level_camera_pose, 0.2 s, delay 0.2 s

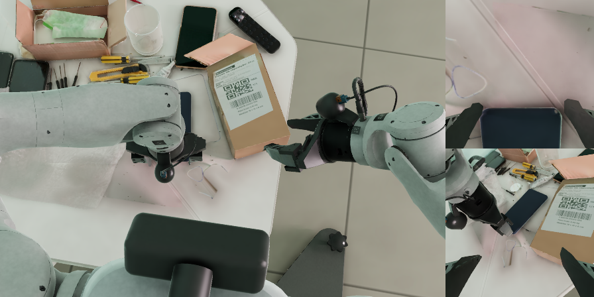R 100 901 332, -70 66 28, 63 37 68, 82. L -106 1085 343, 0 100 0, -100 0 -3, 82. Camera 1105, 0 95 32, 100 0 0
R525725333430566528563537568082 L474771336500600500400500497082

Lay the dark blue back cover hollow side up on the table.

L473772338500600500400500497082
